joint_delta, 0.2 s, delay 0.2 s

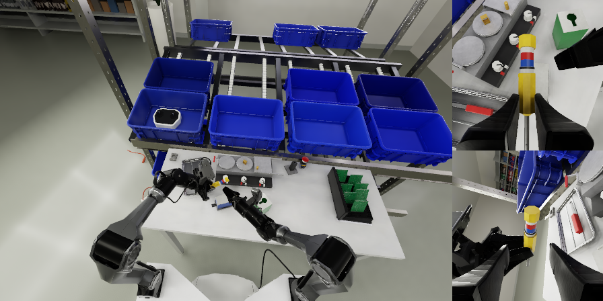R joints 44 92 -35 -1 -49 73, 312 17 197, 71 70 -8, 16 -27 -95, 47. L joints -19 85 -66 -34 48 64, 337 90 190, 31 -53 -79, -90 -43 -7, 19. Camera -57 22 953, 62 1 -79, 6 -100 3

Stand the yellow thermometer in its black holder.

R502499501505487501499 L500503496466506505481
